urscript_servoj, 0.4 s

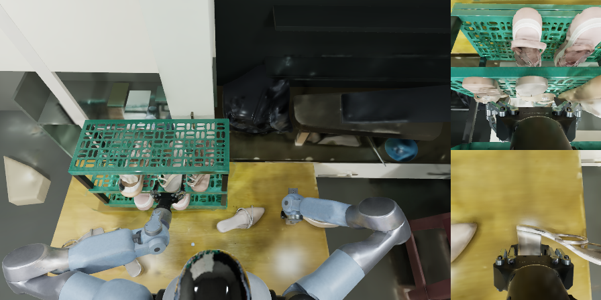R joints -139 -40 63 103 143 -16 43, 390 -341 41, 9 -16 -98, -8 -99 15, 49. L joints -7 -17 67 -140 92 4 67, 466 211 299, 88 0 -47, 0 100 0, 98. Camera 22 -17 1361, 49 0 -87, 1 -100 1
servoj([-2.4227, -0.6947, 1.0923, 1.8041, 2.5012, -0.2732, 0.7488]) # right
rq_move(135) # right
servoj([-0.1243, -0.3026, 1.1666, -2.4388, 1.6113, 0.0612, 1.1667]) # left
rq_move(14) # left

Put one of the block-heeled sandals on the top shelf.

servoj([-2.3095, -0.6444, 1.0857, 1.8764, 2.5314, -0.3285, 0.8061]) # right
rq_move(241) # right
rq_move(12) # left
